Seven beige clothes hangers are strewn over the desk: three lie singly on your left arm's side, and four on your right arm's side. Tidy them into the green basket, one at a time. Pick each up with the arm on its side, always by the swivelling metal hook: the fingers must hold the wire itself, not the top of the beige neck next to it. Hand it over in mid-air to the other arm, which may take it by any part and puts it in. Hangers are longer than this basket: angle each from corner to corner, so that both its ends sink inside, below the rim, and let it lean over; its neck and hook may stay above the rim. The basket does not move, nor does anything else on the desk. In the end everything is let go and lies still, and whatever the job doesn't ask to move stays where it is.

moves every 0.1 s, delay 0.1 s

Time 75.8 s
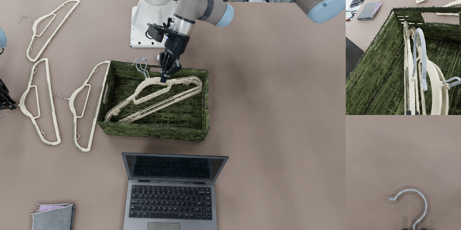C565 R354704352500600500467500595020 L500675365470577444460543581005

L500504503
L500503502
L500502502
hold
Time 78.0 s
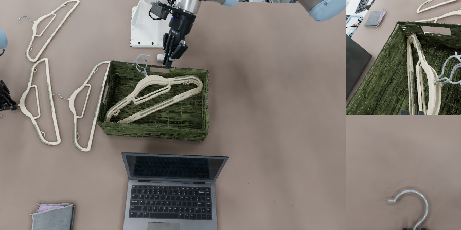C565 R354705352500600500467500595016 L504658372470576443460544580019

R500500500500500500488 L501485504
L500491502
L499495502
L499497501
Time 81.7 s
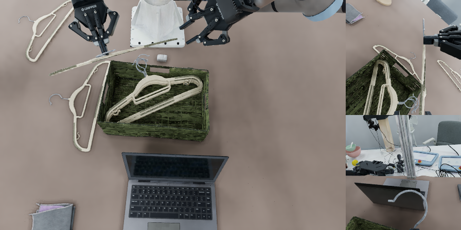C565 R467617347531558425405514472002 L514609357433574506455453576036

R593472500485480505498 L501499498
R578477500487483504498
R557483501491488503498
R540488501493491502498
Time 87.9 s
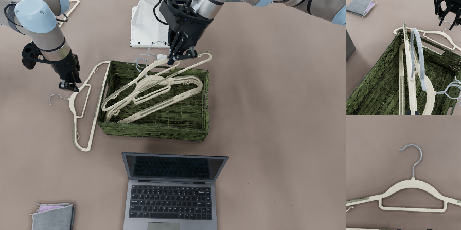C565 R423679360499600498506502600036 L506640359460589480456500590005

R495504500
R497502500
R497502500
R498501499
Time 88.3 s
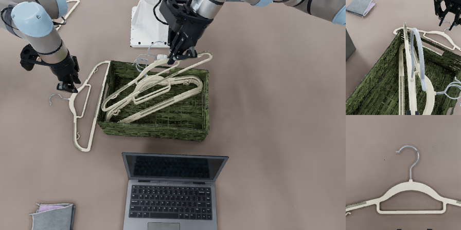C565 R422680360500600500510500600036 L506640359460589480456500590005

R498501499
hold
hold
hold
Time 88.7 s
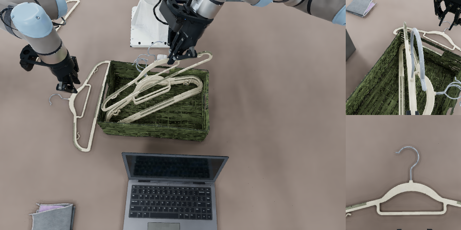C565 R422680359500600500510500600036 L505640359460589480456500590005

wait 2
R497503501 L499508498
R494506501 L498515496
R485514502500500500495 L495526493
R478522502500499500495 L493535492500501499495
R469531503500499500484 L490540491
R462537504500499500484 L488542491
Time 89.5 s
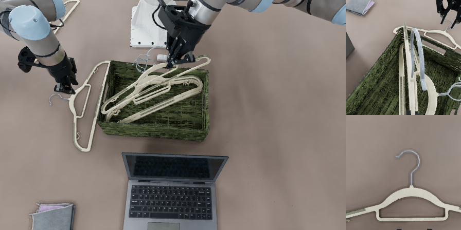C565 R418683360500600500510500600035 L504645358460589480456500590005

R461541505500499500486 L491540494499500501495
R461542505500499500489 L494538497498500503495
R465542505500499500494 L496535502493500501495
R469541505 L499533506489500499495
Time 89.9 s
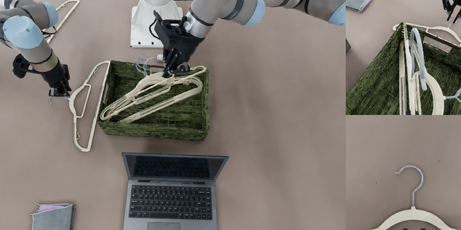C565 R409692360500600500509500600020 L502654357459589480456500590005

R477535504 L498532511482501495495
R482530503 L497532515476501492495
R489522503 L496532518472501489495
R493515502 L495530520469501488495
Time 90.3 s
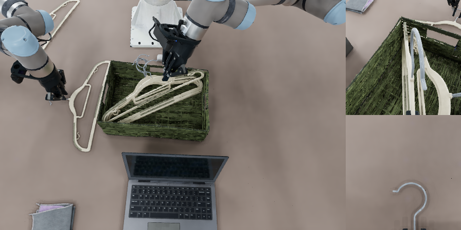C565 R403701361500600500509500600020 L502662359461587469457513589005

R497509502 L495529521469501488495
R499505502 L495527521469502488495
R500503501 L496522517475501490495
R500502501 L497518514480501492495
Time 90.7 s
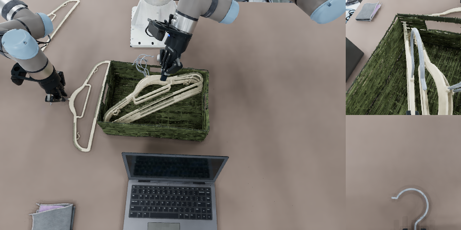C565 R401703361500600500509500600020 L500669363469579447460539583005

L498512509487501495495
L499507506492500497495
L500505503496500498495
L500503502
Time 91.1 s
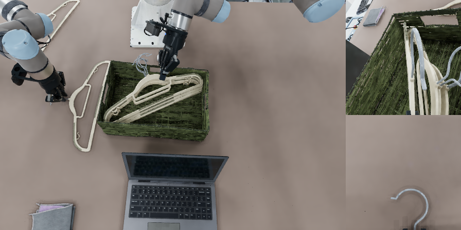C565 R401704362500600500509500600020 L500673366472573438463552577005

L500502501
hold
hold
hold
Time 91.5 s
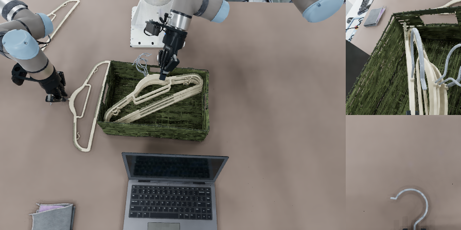C565 R401704362500600500509500600020 L500673366472572437463553576005

hold
hold
hold
R500502500 L500500500500500500514
R500504501 L500500500500500500513
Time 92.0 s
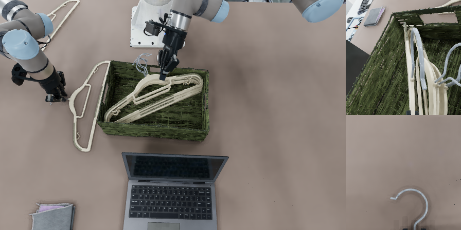C565 R401704362500600500509500600020 L500673366473572437463553576005

R500505501 L501499500500500500513
R500506501 L501499501500500500513
R500505501 L503492507
R501504500 L505485512
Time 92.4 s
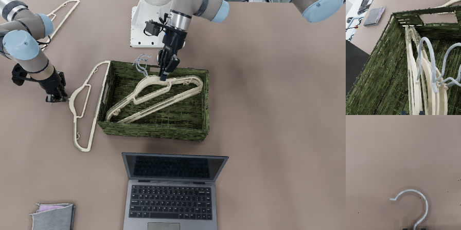C565 R401705362500600500509500600020 L500673366473572437463553576019

R501503500 L507475517
R501503500 L509468519
R501502500 L509454519
R501502500 L508443517
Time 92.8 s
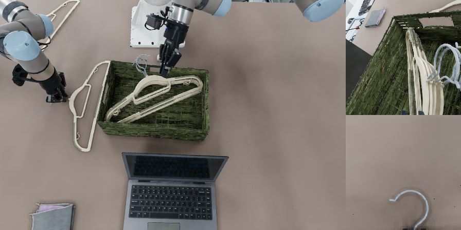C565 R401705362500600500509500600020 L501668370473572437463553576018

R501501500500500500480 L507444514
R501501500500500500480 L505449511
R501500500500500500480 L504463507
L503475505
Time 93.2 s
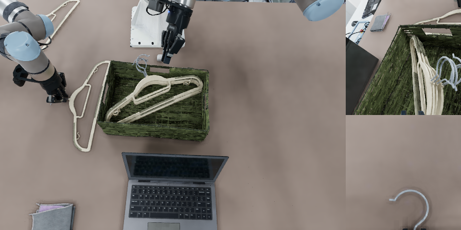C565 R401706362500600500509500600016 L503655373473572437463553576018

R500500500500500500488 L501485503
L501491501
L500495501
L500497500
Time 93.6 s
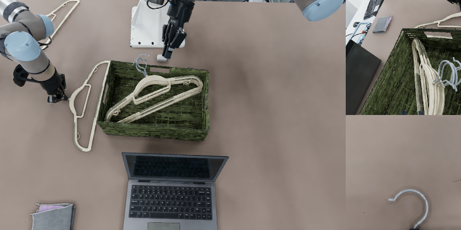C565 R402706362500600500509500600002 L503651374473572437463553576018

L500498500
hold
hold
hold
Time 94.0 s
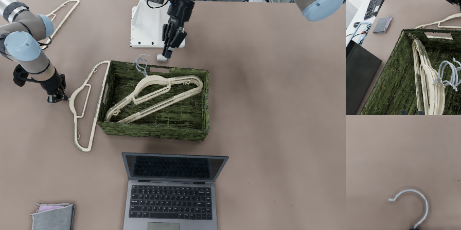C565 R401706362500600500509500600002 L503650374473572437463553576018

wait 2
R496493500 L501498499502500501500
R493487500 L501496498503500502500
R485470500 L503490496507500504500
R479455499 L505484492510499506500
R474433499498496501498 L508476489515498509504
R472416499496493502498 L510468486520498512500
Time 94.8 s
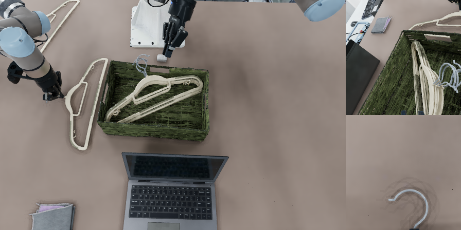C565 R398700362500600500509500600002 L504648373471575440462548579018

R484405498492486504498 L512460483525497515507
R495400497488479507498 L513453481528497517507
R514395495482470510498 L515449479531497519515
R529392494478463513498 L515445479532497520514
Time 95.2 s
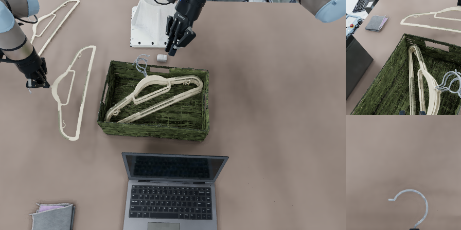C565 R394679362497600494498506600002 L506640369463581455456527585023

R544393493475458514498 L516443478533497520512
R556395493473454516498 L516443478534497520511
R567402491472452516498 L516445479532497519500
R575408490472451517498 L515447479531497519500
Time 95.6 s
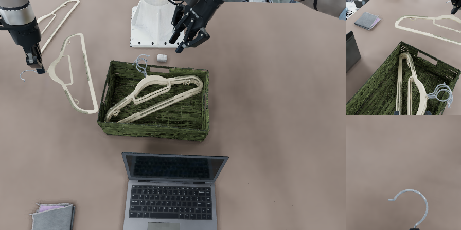C565 R403654359491596473464522591002 L509627364450584477451495587036

R584417490472451517498 L514453481528498517500
R591424489471451517498 L513458483525498515500
R599433489471451517498 L512466486520499512500
R605440489471451517498 L510472488516499509500
